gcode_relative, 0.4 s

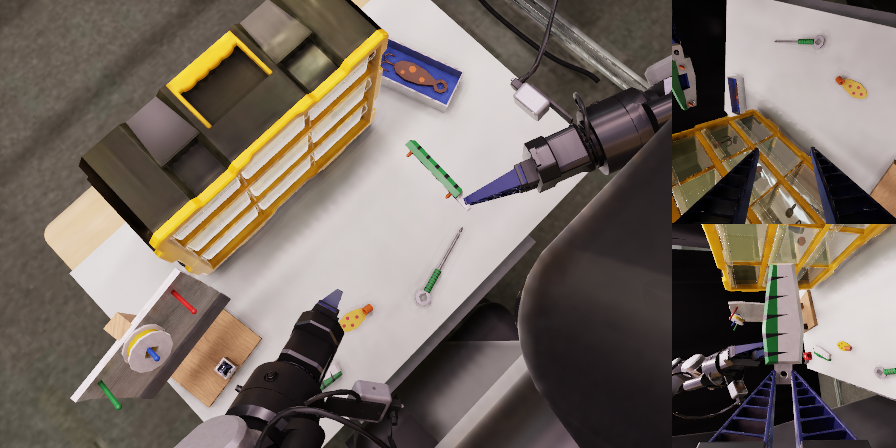R 184 -176 245, 43 85 -29, -11 -27 -96, 18. L 210 56 219, 16 -66 -73, -26 69 -68, 54. Camera 178 82 1016, 14 -14 -98, -71 -71 0

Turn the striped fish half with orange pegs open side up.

T1 G91 G1 X-24.8 Y21.0 Z-9.2 A16.6 B22.9 C-7.6 S0.0
T2 G91 G1 X-17.6 Y-96.4 Z6.7 A-21.9 B10.9 C-1.1 S54.1
